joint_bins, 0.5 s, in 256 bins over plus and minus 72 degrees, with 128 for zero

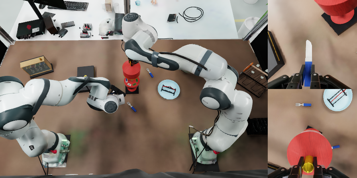R joints 37 22 16 -74 -7 96 113, 443 -20 373, 0 0 -100, -87 -49 0, 23. L joints -49 6 -14 -140 60 139 -77, 314 138 123, 54 13 -83, -44 -80 -41, 15. Camera -150 -28 1208, 44 -1 -90, -1 -100 0

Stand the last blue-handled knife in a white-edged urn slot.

128 128 128 128 128 128 128 0 131 122 124 125 148 136 182 0
